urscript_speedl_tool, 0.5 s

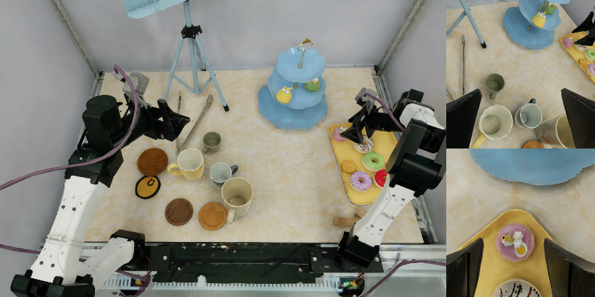R 392 882 578, -71 51 49, 58 3 81, 65. L -148 625 452, 63 25 74, 77 -37 -53, 89. Camera 950, -3 87 49, 100 4 0

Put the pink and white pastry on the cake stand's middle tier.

speedl(in_tool([-0.039, -0.001, 0.025, 0.05, 0.00, -0.03]), a=5) # right
rq_move(67) # right
speedl(in_tool([0.000, 0.000, 0.000, 0.00, 0.00, 0.00]), a=5) # left
rq_move(1) # left
